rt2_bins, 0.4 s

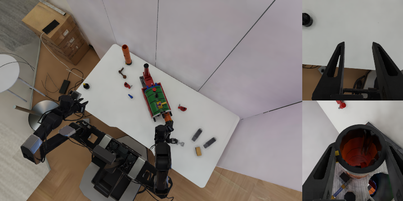R 373 -178 85, 79 2 -61, -56 44 -70, 54. L 184 343 270, 67 5 -74, 7 -100 -1, 34. Camera 165 -159 1323, 22 14 -97, 53 -85 0

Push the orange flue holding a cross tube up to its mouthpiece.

0 133 135 128 126 127 128 223 128 128 128 128 128 128 162
